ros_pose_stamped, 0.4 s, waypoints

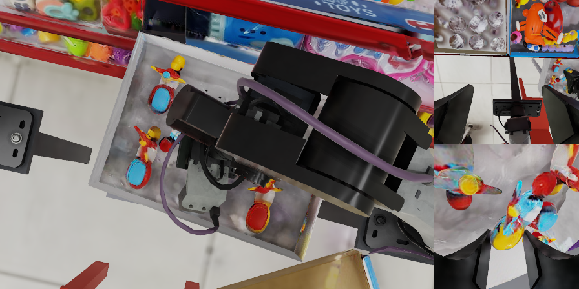R 98 18 59, 0 36 -93, -3 93 36, 40. L 276 360 538, 45 1 -89, 3 -100 1, 87. Camera -5 5 948, 7 -2 -100, 22 -98 4
right_pose: {position: {x: 0.0976, y: 0.0181, z: 0.0586}, orientation: {x: -0.015, y: 0.983, z: 0.184, w: 0.004}}
right_gripper: {position: 0.0400}
left_pose: {position: {x: 0.2761, y: 0.3604, z: 0.5383}, orientation: {x: -0.973, y: -0.014, z: -0.231, w: 0.000}}
left_gripper: {position: 0.0870}

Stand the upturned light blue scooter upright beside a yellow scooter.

right_pose: {position: {x: 0.1026, y: 0.0244, z: 0.0932}, orientation: {x: 0.124, y: 0.969, z: 0.215, w: 0.004}}
right_gripper: {position: 0.0000}
left_pose: {position: {x: 0.2760, y: 0.3603, z: 0.5385}, orientation: {x: -0.973, y: -0.014, z: -0.231, w: 0.000}}
